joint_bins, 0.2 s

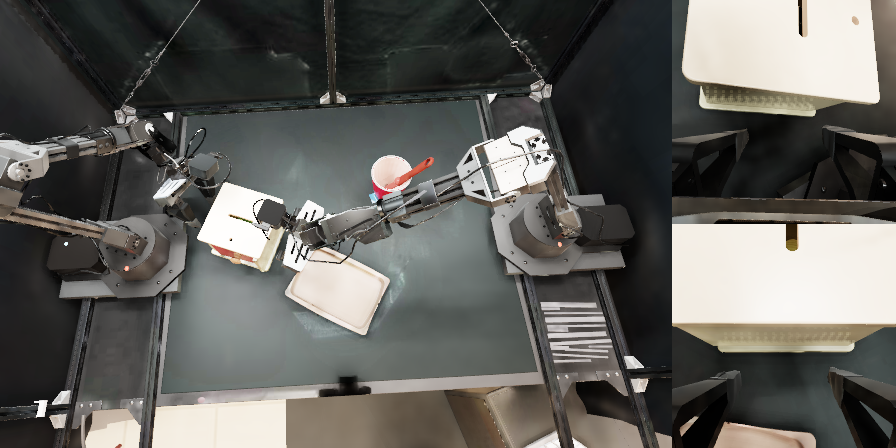R joints 6 33 -7 -29 37 46, 3 123 59, 21 51 -83, 93 -37 1, 67. L joints 68 -14 59 -32 71 102, 82 317 68, -49 -37 -79, -86 33 38, 66. Camera -305 9 926, 37 0 -93, -5 -100 -2

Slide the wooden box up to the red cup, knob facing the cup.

128 128 128 128 128 128 255 127 129 128 128 128 127 255
